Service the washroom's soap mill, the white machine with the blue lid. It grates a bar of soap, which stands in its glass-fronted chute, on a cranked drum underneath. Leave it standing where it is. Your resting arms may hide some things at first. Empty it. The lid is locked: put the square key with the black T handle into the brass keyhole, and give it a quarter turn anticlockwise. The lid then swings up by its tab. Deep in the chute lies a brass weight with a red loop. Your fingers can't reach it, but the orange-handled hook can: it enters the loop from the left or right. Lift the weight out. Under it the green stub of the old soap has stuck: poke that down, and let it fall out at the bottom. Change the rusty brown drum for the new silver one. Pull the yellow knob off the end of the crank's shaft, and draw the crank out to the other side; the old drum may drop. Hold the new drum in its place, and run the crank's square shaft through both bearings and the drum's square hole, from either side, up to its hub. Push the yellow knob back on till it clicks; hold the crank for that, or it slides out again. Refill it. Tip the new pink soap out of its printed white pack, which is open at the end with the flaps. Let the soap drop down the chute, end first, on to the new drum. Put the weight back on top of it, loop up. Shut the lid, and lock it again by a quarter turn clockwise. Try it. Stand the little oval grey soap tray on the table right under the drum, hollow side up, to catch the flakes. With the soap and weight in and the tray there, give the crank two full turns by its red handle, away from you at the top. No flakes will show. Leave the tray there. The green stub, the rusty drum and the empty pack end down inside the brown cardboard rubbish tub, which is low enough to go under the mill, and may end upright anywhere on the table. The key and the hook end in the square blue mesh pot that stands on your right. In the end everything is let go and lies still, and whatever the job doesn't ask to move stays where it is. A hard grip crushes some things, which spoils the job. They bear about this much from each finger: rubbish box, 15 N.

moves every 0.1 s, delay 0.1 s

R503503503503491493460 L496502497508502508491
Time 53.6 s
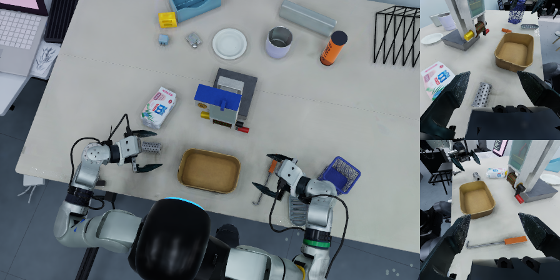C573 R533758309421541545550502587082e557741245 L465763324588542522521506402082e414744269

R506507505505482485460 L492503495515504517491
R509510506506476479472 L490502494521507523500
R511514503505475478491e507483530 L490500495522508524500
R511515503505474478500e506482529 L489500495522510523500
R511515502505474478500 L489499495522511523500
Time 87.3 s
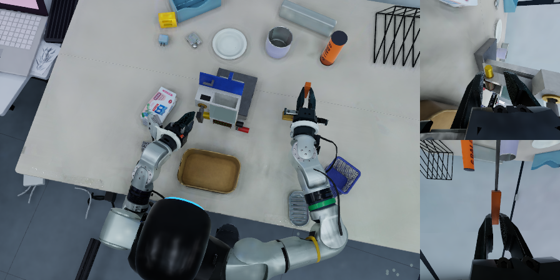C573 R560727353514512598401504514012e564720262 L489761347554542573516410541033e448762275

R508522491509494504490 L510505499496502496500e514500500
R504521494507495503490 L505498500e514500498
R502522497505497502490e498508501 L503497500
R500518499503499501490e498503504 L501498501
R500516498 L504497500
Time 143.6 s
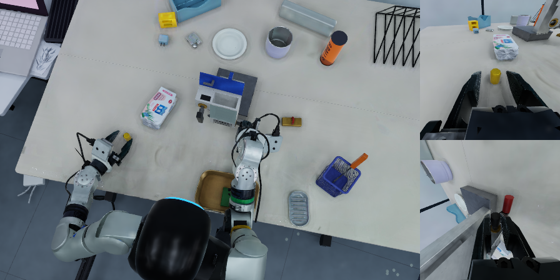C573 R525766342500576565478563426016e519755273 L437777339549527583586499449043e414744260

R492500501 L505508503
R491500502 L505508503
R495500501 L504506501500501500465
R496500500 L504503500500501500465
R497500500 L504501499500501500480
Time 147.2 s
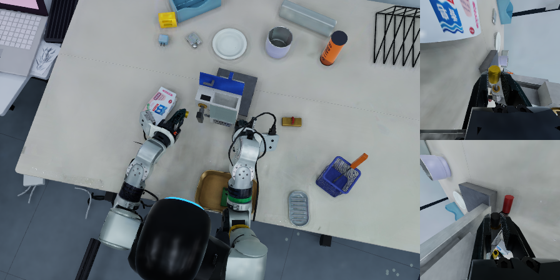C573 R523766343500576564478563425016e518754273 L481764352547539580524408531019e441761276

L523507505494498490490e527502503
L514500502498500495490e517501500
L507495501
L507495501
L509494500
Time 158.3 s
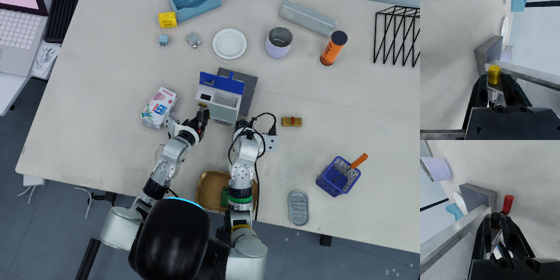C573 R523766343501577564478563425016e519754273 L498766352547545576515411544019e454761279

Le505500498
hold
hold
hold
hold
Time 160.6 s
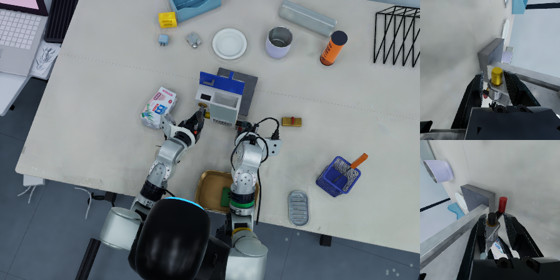C573 R524765340501575566478564427029e520756271 L495767351547546576516412544033e453761277

R520491483510485482538 L473492492506504507540
R521496486510482479519 L475493494512507515540e480500492
R520498488510480476508 L479493497515509522533e480498496
R519498487510480476500 L481492500517510525514
R519497485510481476500 L481492502516511527505
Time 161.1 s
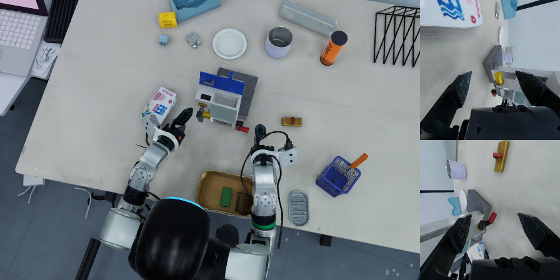C573 R537763331508565576518574435080e534758257 L483764348545544578536411529078e442761275

R519496483509482476500 L482493502513512527500
R519494481509483476500e518491465 L482493504511513528500
R520493479509483475500e515488464 L481492506510513528500
R521492476509484473500 L480495508507514528500
R522491474508485472500 L479497508505514527500
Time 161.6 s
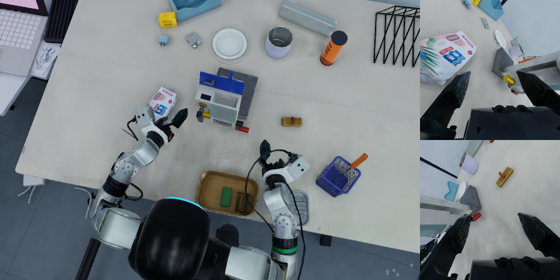C573 R545763322507553585561565455080e544754240 L475761350541547578575434501080e430754281

R519489472507485472500 L478502509502515527500
R519488470507486471500 L477504508500515527500
R519488466505486471500 L476510507498516527500e488475517
R519488463504486470500 L475515506496516526500e491476516
R520492457500485470500 L474519505495515525500
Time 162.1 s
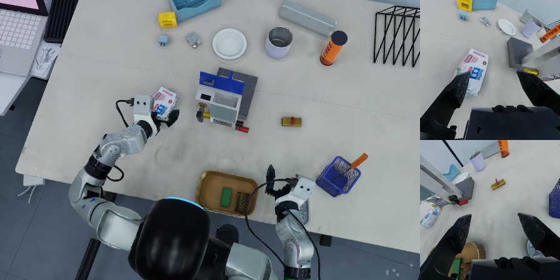C573 R550762309506545589588539475080e547744223 L468761354538559571592468478080e421743290

R520495452498485470500 L473521504495514523500
R522506451493487475500 L478523501494513519500
R524515451488489481500 L479522501495511517500
R525524460486493489500 L485513501497506510500
R525528467485497495500 L489505502499501504500
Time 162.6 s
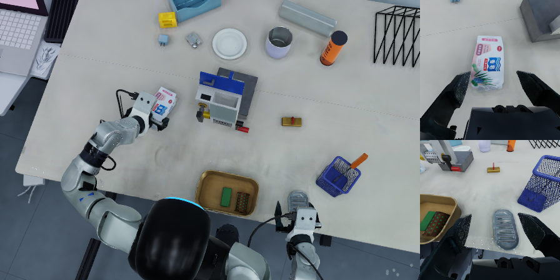C573 R556766288502552586600505495080e540730207 L460771354532576557589496456080e419735295

R518517481491500498500 L494498504
R511508489495501499500 L494495505
R507501494 L494495505
R506500495 L495494505
R506499496 L496495504
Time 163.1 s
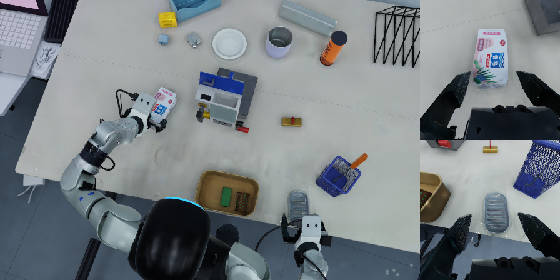C573 R561773280501561579600502498080e541728206 L458773354530578555589499453080e419734295

R506499496 L498497502
R505499497 L499498501
R504499498
R502499499
hold
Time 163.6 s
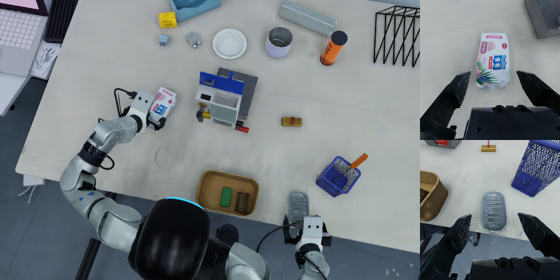C573 R562773279502562578600500497080e541727206 L457772355530577556589499454080e419734295

hold
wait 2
R500506500 L500508501500503500500
R500512500 L501514501500505500500
R499515500500499500500 L500516502501506501500
R498513499 L501513501500505501500
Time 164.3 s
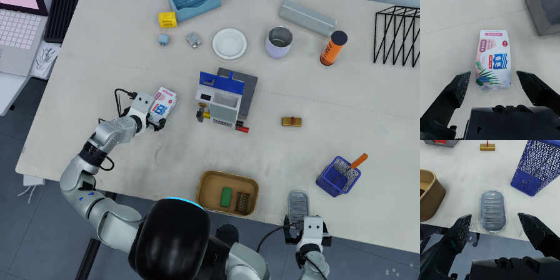C573 R563775279502562579600500497080e541728206 L457774355532577555588498452080e419734295

R498510501 L502511502500503501500
R498509502 L502510502
R499509503 L504508503
R499509503 L503507503
R499509503 L504508504
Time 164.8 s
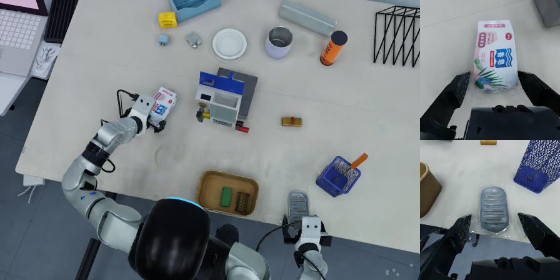C573 R563778280502562579600500498080e541731207 L457779355532578554586499450080e420735295

R498507502 L503506503
R499505501499499501462 L503503502501501500466
R499502501499499501462 L503500501501501500466
R499502501500500500476 L502500501501501500480
R498501500500500500489 L502500501501501500487
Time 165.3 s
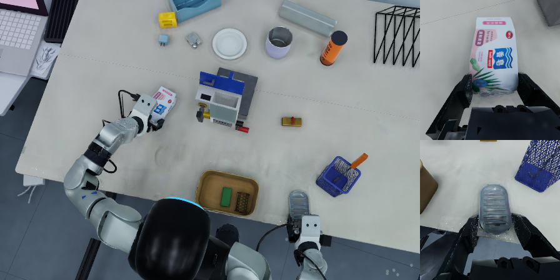C573 R563780281501562578600500498054e541732208 L458781356533578554586499449060e420736295

R498501500500500500489 L502500501500501500487
R498501500500499501489 L502500500500500500487
R498501500
R498501500
hold
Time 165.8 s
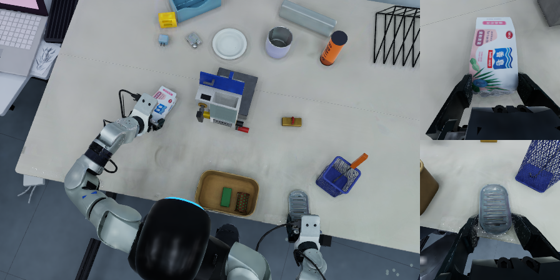C573 R563780281501562579600500498054e541732208 L458781356533577554586500449060e421736295

hold
R499487501 L500485499500497499490
R499473502 L500471499501494498490
R492463525506505500490 L501473497505503495490
R485462548513509500490 L500483496509512493490
R489463554514511502490 L500491497513519493490
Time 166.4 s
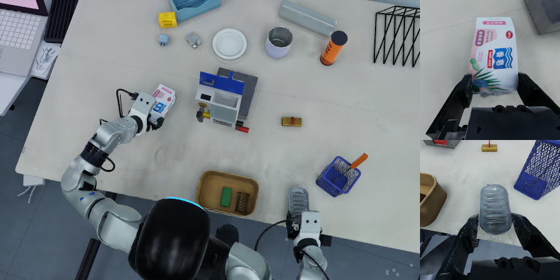C573 R561772286503560580600501496054e543730209 L458775354535576555586497449060e419735294

R497464549512512503490 L501489500516521494490
R493475536504509503490 L501487501517524496490
R485484528499505503490 L499489500517525498490
R474498519495501502490 L497490500516526501490
R469504515494499502490 L496491499515526503490
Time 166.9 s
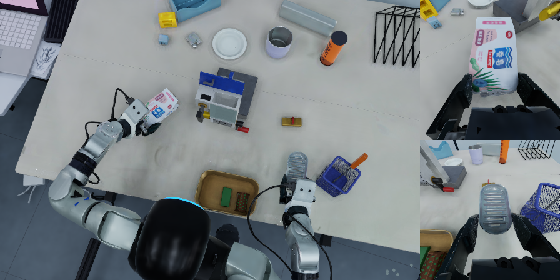C573 R557760305512550586599504484054e550739221 L458772352560561552564504423060e414733288

R469507511494499501490 L494493498514527506490
R471507509495499501490 L494494497514527507490
R473507508496499501490 L494495496512527508490
R474506508497498500490 L493497494510527510490
R474506509497498500490 L492497494508526512490
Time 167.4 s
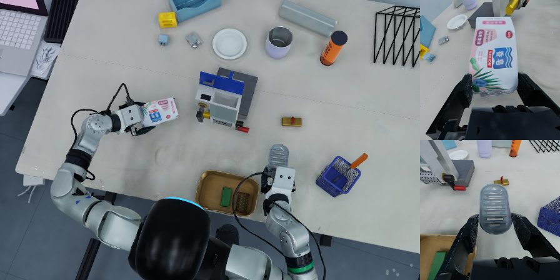C573 R545762311511556582599503484054e553744232 L457769351574558535526524406060e415733290

R473506510497498500490 L491499493507525513490
R471506510496498500490 L490500492505522512490
R471508509496499500490 L489500492503520512490
R466509509496498500490 L490499493502517511490
R463510509495498500490 L490499494501515510490
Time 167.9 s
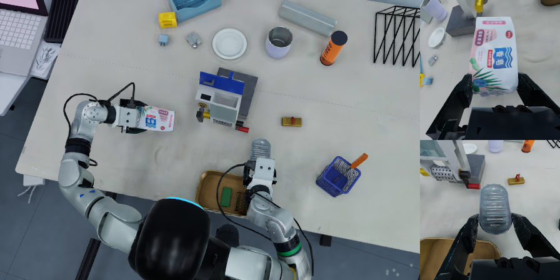C573 R533765316509559580599503486054e550750244 L455768348572568514486534407060e419732297

R462510511495498499490 L493500496500509506490
R462511512495498499490 L495501498500504503490
R463510514496498498490 L497501499
R465509516497498498490
R465509517497498498490
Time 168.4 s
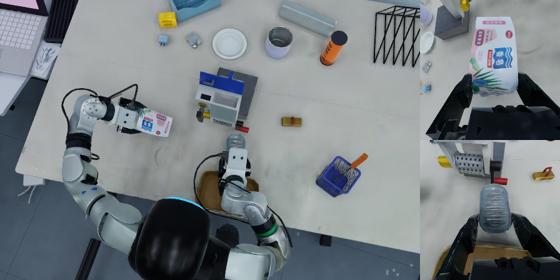C573 R516770321507565576599503489054e540756257 L453768347568573507474533409060e421731300

R465509518497499498490
R477504512 L499498501
R491500506 L500498501
R498496503 L500498501
R497494503
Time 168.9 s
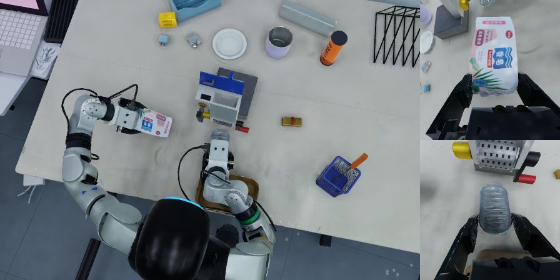C573 R506774326508569572599500490054e532757264 L453768346568573506473533409060e421730300

R497494503
R497494503
R497495503
R498496502
R499497501
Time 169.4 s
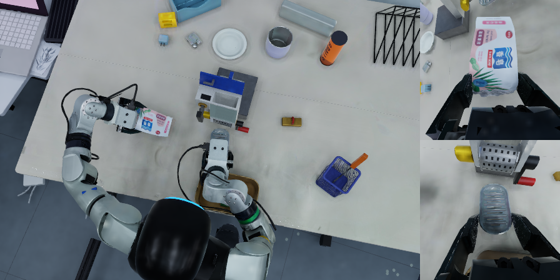C573 R506773326508568573599500490054e532757264 L453768347568573507474533409060e421730300

hold
hold
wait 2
R502506511 L500500500502500507490
R503511522501500499490 L501500500504500514490
R507517529 L501502498505500520490
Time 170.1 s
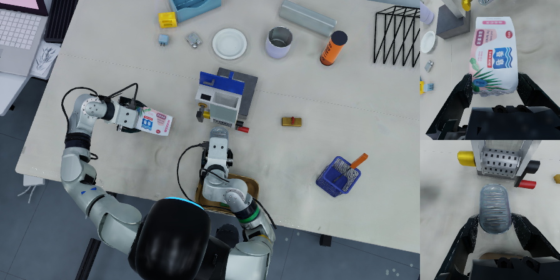C573 R506773329507567574600500491054e532757266 L453767347565575509473534410060e420729299

R508519530500502498490 L503504497504500521490
R507519524 L502504498505500521490
R506518519500502499490 L501504499505500521490
R504512510501501499521 L501501500506500521490
R503505505501501499521 L500500500506499520490
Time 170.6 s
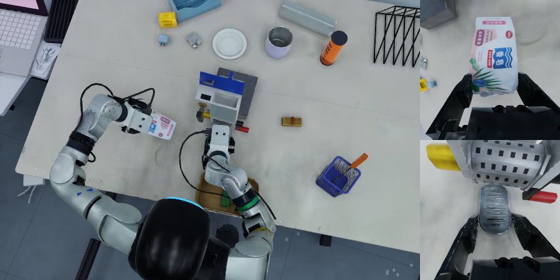C573 R508780339509566574599499489057e531754270 L454767346540591515462531413060e417724298

R502502502500501499514 L500498500506499520490
R502502501 L500498500505499519490
R502501501 L501497501505499519490
R502500501 L502498500505499519490
L501497500506499519490
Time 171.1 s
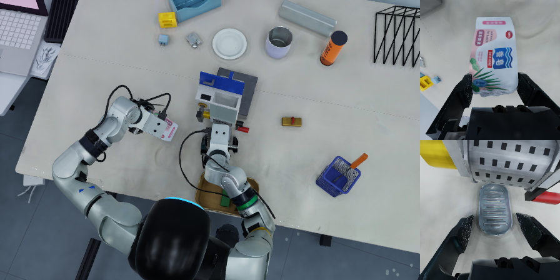C573 R508781340510566574599498489074e531754271 L455766346514597522453526415060e419721300

L500497500506499519490
L499498501504499513490
L498500501502499506490e504496504
L498500502e501496502
hold
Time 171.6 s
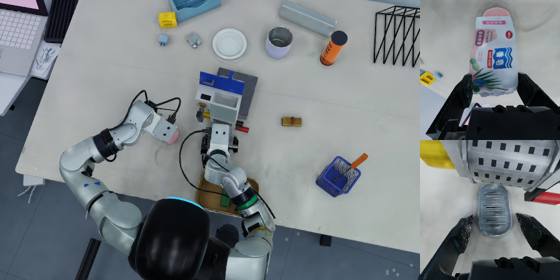C573 R508781340510566574599498488074e531754271 L455764346495596527449521417060e423721304

hold
hold
L494495503
L488490505501500498490
L485487505500500497490
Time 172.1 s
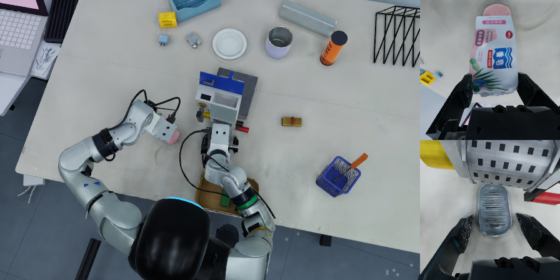C573 R508781340510566574599498488074e531754271 L454764346495596528449522417060e422720304

L485487504499500495490
L486488504498500495490
L485488504498500495490e493485492
L483489505498501494490e493485492
L482492504498501494490
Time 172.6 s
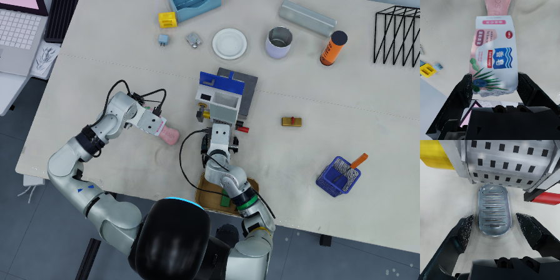C573 R508781340510566574599498488074e531754271 L447757349500596527451524416060e418715300

L485496503497501494490
L491497502498500496490
L492496502499500497490
L491496502499500497490
L490496502499499497490
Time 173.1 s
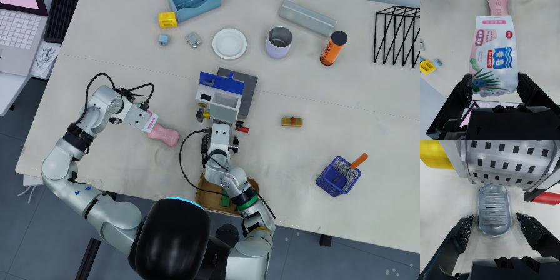C573 R508781340510566574599498488074e531754271 L442755350506597525451525416060e417712298

L491497501499499497490
L492498501499499497490
L492498501499500497490
L492498501499500497490
L494498500
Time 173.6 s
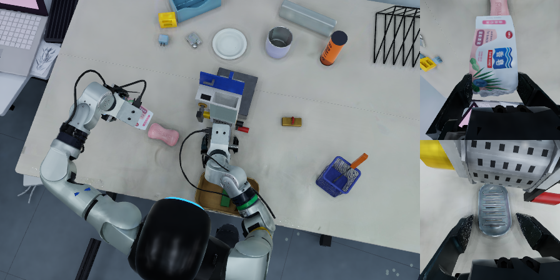C573 R508781340510566574599498488074e531754271 L438754351510596524452526416060e416712298

L497499500
hold
hold
hold
hold
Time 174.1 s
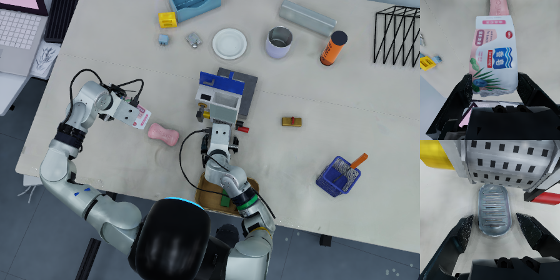C573 R508781340510566574599498488074e531754271 L437754352511597524452526416060e416712298

R499489490 L527505499495499493490
R498478481 L554510499491499488490
R510472475503498502500 L570509489487498483490
R526472474505498503500 L568506479485496482490
R544474479509499504474 L561501467485495481490
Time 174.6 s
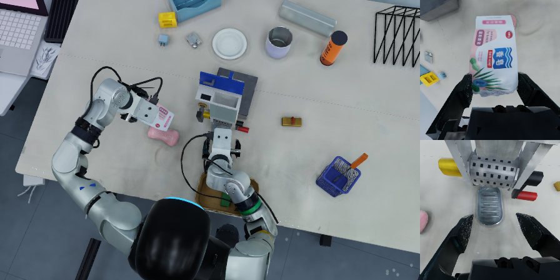C573 R512774334511565576599498488074e534754267 L455757349525596513457523412060e421716303

R549474485511498505474 L558496460486495481490
R553479495513499504485 L550495453486494482490
R550481503515499505500 L547494449487494482490
R552486514518500503500 L543496443487495482490
R555489521519501500500 L541496440487495482490
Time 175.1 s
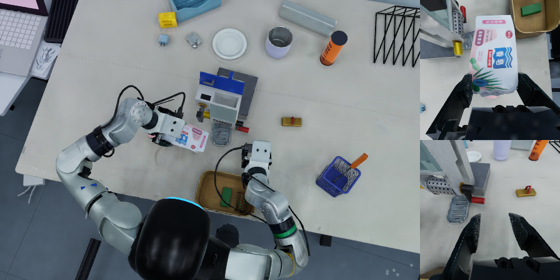C573 R534766329506552585599504490048e550750252 L479756330551586496471513405060e421720303

R554496529520502497500 L540500439488496483490
R553502533519502496500 L540503439489496483490
R544507532516502495500 L535508448491498485490
R534509528513501494500 L530511457493499487490
R525511523509500494500 L527514467496499489490
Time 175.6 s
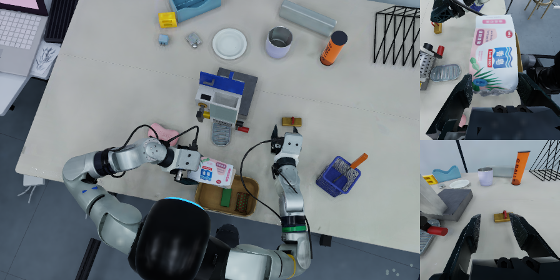C573 R554765342508528596599506490048e551749251 L495757306571569486479502402060e422730300

R522511520508500494500 L527517470497500490490
R515509511504500496500 L517512481499501494490e506514496
R508506502501500497500 L507506490e502503499
R503502498 L501503495
L501501495
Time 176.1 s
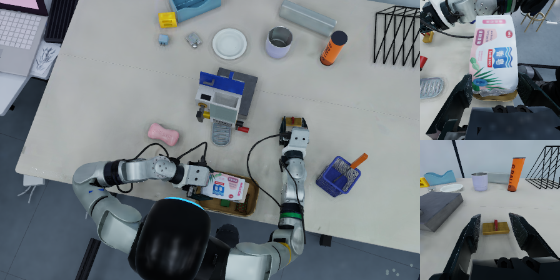C573 R561769349510518598599501490048e547750260 L503762297579560484481500402060e425739298

R502500499 L501501496
R502500499 L501501496
L501500496
L501500497
hold
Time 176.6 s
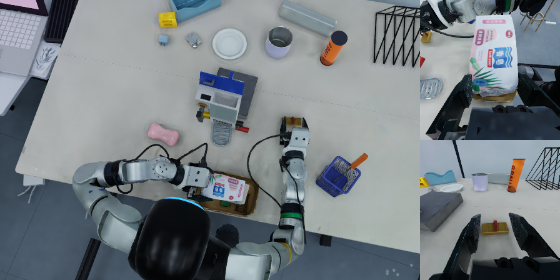C573 R561769349510518598600500490048e548750260 L504763296579559484480500402060e425739298

hold
hold
hold
R502509502498496502500 L500508501
R503516504497492503500 L500517501
R503513503497494502500 L500515502
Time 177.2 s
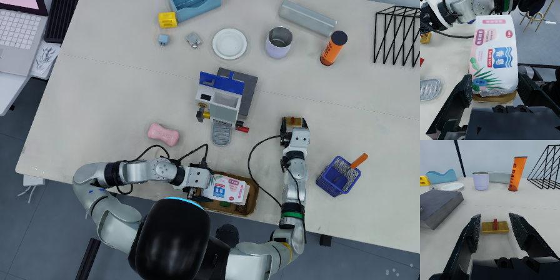C573 R561770349508518598600501492048e548750260 L504763296579559483479500402060e425739297

R500511505499497501500 L500514502
R498509507 L500514501
R500509508 L500516501
R500507505 L500511501
R499503503500500500460 L500509500
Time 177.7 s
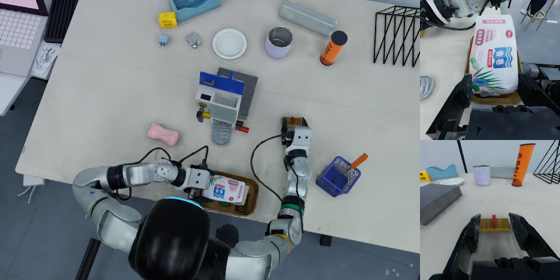C573 R562775352502521598600503497048e546749266 L504770296579559484480500402060e424741295

R498500502500500500460 L500508499
R497498503501499501466 L500508499
R497498503501499501485 L499508499
R498498502 L499509499
R498499501500500500496 L499509499
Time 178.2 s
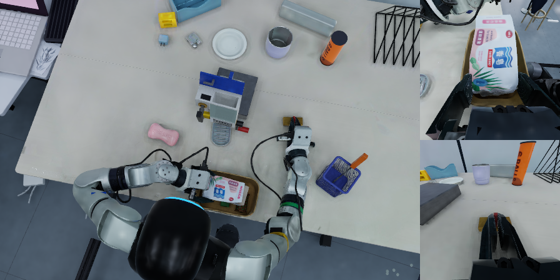C573 R563776352503521598600502497005e545749267 L504773297579559484480500402060e424743294

R498499501500500500496 L500506499499500500514
R499499501 L499503499499500500511
L498503500499500501507
L498503501
L498503501
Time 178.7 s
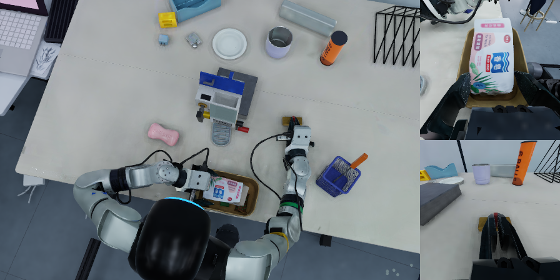C573 R562776352503521598600503497005e545749267 L505774296580558483479500402070e424743293

L498503501
L498503501
L498502501
L498502500
L498502500
L498502500
L499502500
L499502500
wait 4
R500484500 L489491502
R500469500 L480480504
R498473500 L476470508500501500500
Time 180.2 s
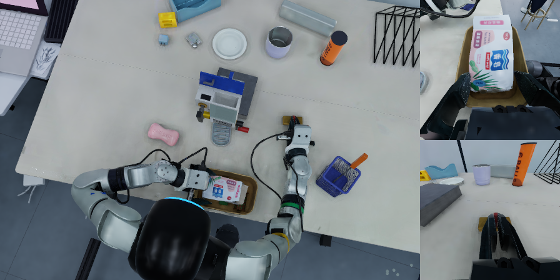C573 R563773352503521598600502497005e546749266 L501774297578561484480500402070e423741294

R497488500 L481462509501503497500
L484463525504508499500
R503501498 L484466539506512502500
R503500498 L473476550508512508500
R503500498 L460486553509511513500
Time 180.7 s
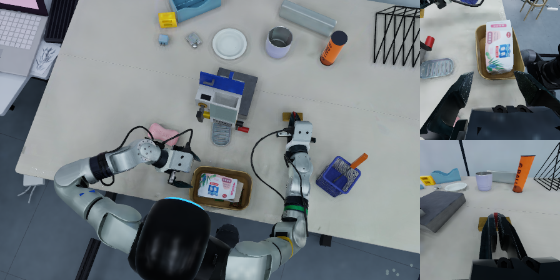C573 R561769353501521598600502498005e549748264 L491765306572567481475500403070e417730295

R503499499 L451497551511509518500
R503499499 L449504549512508522500
L459513541511505526500
L471517535510503528500
L489519524508502525500
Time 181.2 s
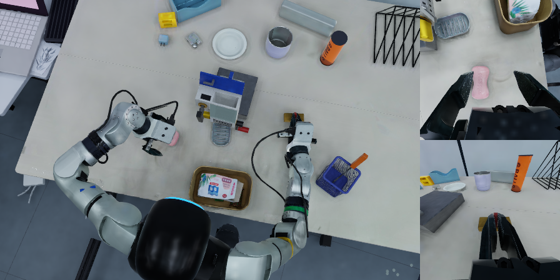C573 R562769352502521598600502497005e549748264 L469767330542590487465502407070e420723301

L500517518507500522500
L510514512505500518500
L515512510505500517500
L511505507504500510500
L505499505503501504500e509494506
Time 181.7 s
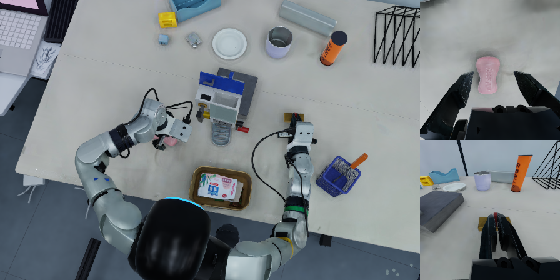C573 R562769352502521598600502497005e549748264 L470775335511599493466497406070e431724308

L503495503e501493502
L507494502501503498500
L508494502501503497500
L508493503502503497500
L507494502502503497500
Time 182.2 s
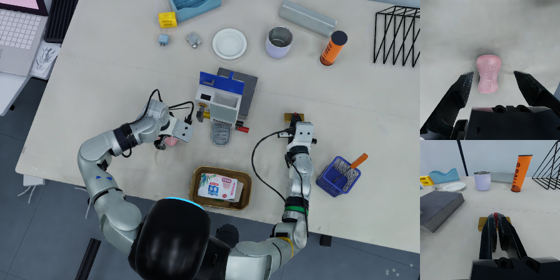C573 R562769352502521598600502497005e549748264 L469776336508600494467497406070e432723310

L505496501
L503498501
L501499501
hold
hold
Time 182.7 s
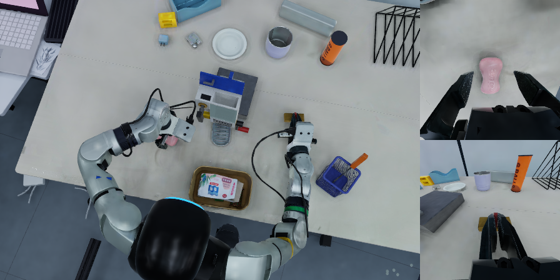C573 R562769352502521598600502497005e549748264 L471775336510599495465499407070e432723310

hold
L501506502500501501500
L502511503
L502513502500502501500
L500511502
L499510500
L499511499
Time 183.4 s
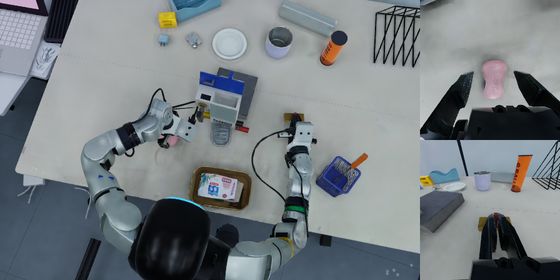C573 R562769352502521598600502497005e549748264 L472777337510599495463499407070e434724310

L498512498
L499511498e502500501
L499511499e502499501
L499508497498501501464
L498505498499500501464
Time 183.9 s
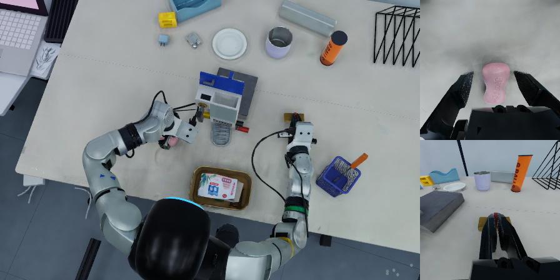C573 R562769352502521598600502497005e549748264 L472781338509599496463500407063e435725310

L500502498499501500479
L500501499500501500488
L500502498500501500488
L500502498500500500488
L500501499
